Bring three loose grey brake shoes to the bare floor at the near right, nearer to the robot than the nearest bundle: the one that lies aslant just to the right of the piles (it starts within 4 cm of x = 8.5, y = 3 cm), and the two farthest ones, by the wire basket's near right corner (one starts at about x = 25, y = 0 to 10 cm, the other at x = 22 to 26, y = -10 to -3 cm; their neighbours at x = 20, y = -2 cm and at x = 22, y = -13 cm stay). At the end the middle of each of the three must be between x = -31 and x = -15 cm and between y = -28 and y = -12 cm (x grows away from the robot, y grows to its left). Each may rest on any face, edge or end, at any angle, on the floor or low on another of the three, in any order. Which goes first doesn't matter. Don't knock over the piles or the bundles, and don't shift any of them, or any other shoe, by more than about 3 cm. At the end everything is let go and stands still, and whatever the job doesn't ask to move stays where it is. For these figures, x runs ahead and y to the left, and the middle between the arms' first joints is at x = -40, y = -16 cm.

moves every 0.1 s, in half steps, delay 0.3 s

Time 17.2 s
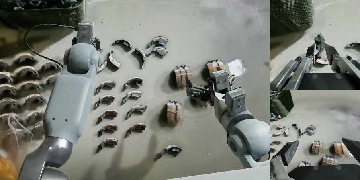C575 R552741327475560576595502530101e608684187 L459778371492580560599511498024e452695239

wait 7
L514500474500508500490
L528502448500518500490
L523504455500514500490
L526500457500514500490e452496469
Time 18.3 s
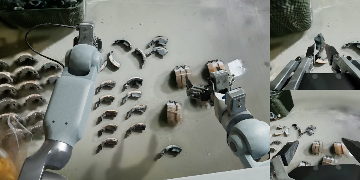C575 R552741327475560576595502530101e608684187 L461776370493579561599511496024e451696236

L534496450502518500490e440492465
L534500436502522502490
L531500456500514500490
L530496460500514500490
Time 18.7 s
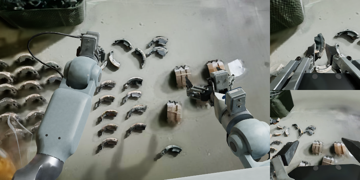C575 R552741327475560576595502530101e608684187 L466776360500579561598511486024e444696228

L534496448502518500490e451486473
L536504433500522500490e442482465
L527500455500516500490
L530496458500514498490
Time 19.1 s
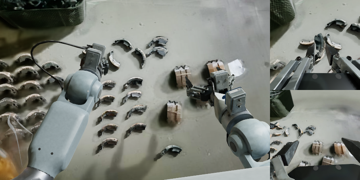C575 R552741327475560576595502530101e608684187 L472776350507579561596511475024e436695221

L534496448502518500490
L536504433500522500490e455480475
L529500456500514498490e463482491
L526498459500514500490
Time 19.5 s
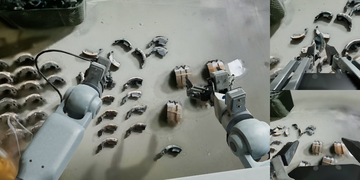C575 R552741327475560576595502530101e608684187 L477777339514579560592512463024e428693216

L534496448502518500490
L538500435500522500490
L529502454498516498490
L528498460500514498490
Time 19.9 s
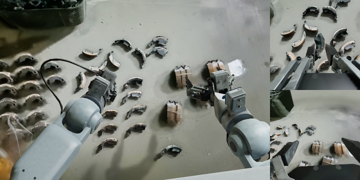C575 R552741327475560576595502530101e608684187 L482777330519579558588512455024e422690213

L530498448502518500490
L539504429500522500490e467476493
L527502453500514498490e473480504
L526498461500514500490
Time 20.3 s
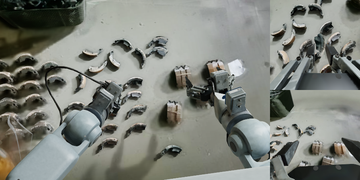C575 R552741327475560576595502530101e608684187 L487777320526579555582512444024e417687209

L531494454502518500490
L540498437500522498490
L527500453500514498490
L525502455500512500490
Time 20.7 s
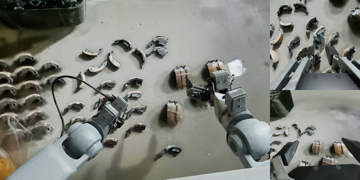C575 R552741327475560576595502530101e608684187 L494778308533579551574512434024e412683208

L530502446500516500490
L538506431498520500490
L527502455500514500490
L526506457500514498490
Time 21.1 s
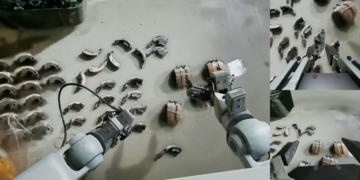C575 R552741327475560576595502530101e608684187 L499778299538579548567512427024e409681206

L530514448500520498490e491492507
L523514455500514500490e493494509
L515518464500514502490
L522524461500518500490
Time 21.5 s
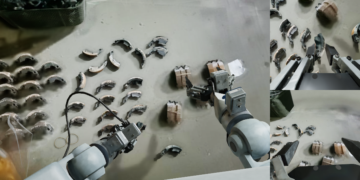C575 R552741327475560576595502530101e608684187 L506779287545579542557511418024e407679205

L523534451500520500490
L525540451500520500490
L519538466500514500490
L511536483500506500490
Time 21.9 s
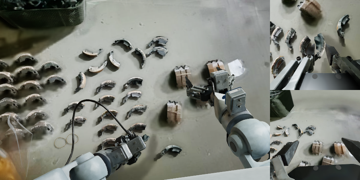C575 R552741327475560576595502530101e608684187 L511784277549579537547511412024e407679207

L505534495
L502532498
L500520500500502500515
L500508500500502500515
